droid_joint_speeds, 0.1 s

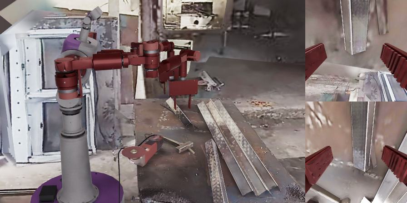R joints 19 96 1 -47 90 91 -45, 620 -28 93, 2 -1 -100, 99 14 2, 74. L joints -11 60 -11 -90 -84 97 23, 589 288 78, 1 0 -100, -99 -14 -1, 74. Base. Head 0 54. Camera 338 -1913 816, 6 94 -34, 100 -6 0

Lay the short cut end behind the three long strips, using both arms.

[-0.17, 0.49, 0.08, 0.89, -0.11, -0.06, -0.42, 0.22, 0.06, 0.00, 0.03, 0.00, 0.05, -0.06, 0.00, 0.21, 0.000, 0.000, 0.01, 0.00, 0.00]
